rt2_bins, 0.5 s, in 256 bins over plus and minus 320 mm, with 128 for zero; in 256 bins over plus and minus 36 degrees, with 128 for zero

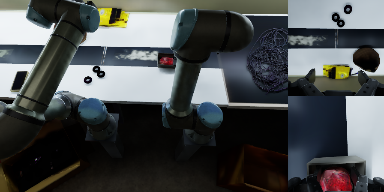R 455 -146 27, 0 1 -100, -100 6 0, 62. L 380 318 420, 48 1 -88, 1 100 2, 88. Camera -347 -1 976, 49 4 -87, 5 -100 -2

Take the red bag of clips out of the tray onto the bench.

0 129 131 123 128 128 128 73 128 128 128 128 128 128 0
